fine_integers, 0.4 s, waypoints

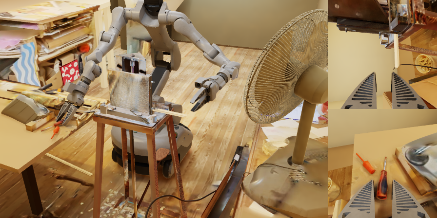R 841 -120 5, 71 -17 -69, -25 -97 -1, 49. L 658 557 161, 95 -23 -23, -24 1 -97, 43. Base. Camera 1926 997 825, -81 -38 -46, -43 90 0
84073,-11986,508,27850,-3574,12017,4859,65782,55685,16101,-12803,15511,-12744,4262,0,0,0

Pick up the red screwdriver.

84175,-11919,692,27846,-3576,12067,4210,65775,55687,16086,-12813,15522,-12736,4452,-10,21,-2
